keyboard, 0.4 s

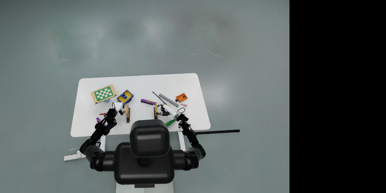R 99 1232 515, -100 0 -2, -2 -1 100, 43, tips -45 117 186, -46 179 203, -49 123 148, -68 130 138, -88 137 128. L -185 1259 533, 52 86 3, -4 -1 100, 31, tips 36 111 189, 39 178 200, 43 125 148, 65 130 140, 85 134 133. Camera 1309, 0 88 47, 100 0 0

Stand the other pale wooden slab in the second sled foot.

R> a2 f2 w1 x43 L> z5
